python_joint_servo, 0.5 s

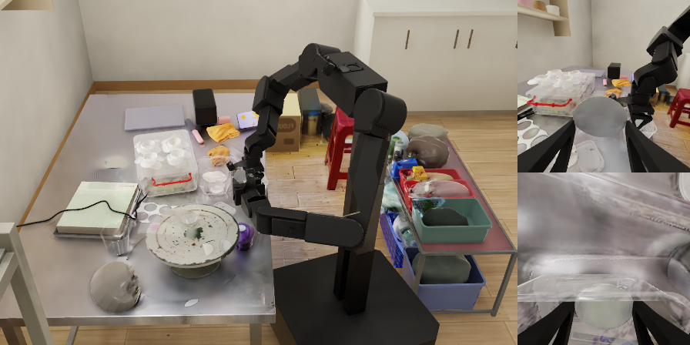R joints -18 50 69 -113 -63 -62 55, 244 -265 15, 4 -3 -100, -5 -100 3, 56. L joints 27 -24 -42 82 33 -57 3, 366 -23 212, -1 -100 2, -100 1 0, 51. Camera 835 1418 1278, -29 -77 -56, -94 35 0
right.servo_j([-0.315, 0.869, 1.198, -1.969, -1.106, -1.076, 0.967])
right.gripper.move(0.056)
left.servo_j([0.468, -0.424, -0.734, 1.436, 0.581, -0.993, 0.060])
left.gripper.move(0.051)

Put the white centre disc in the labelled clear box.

right.servo_j([-0.321, 0.846, 1.186, -1.967, -1.111, -1.074, 0.959])
right.gripper.move(0.052)
left.gripper.move(0.046)
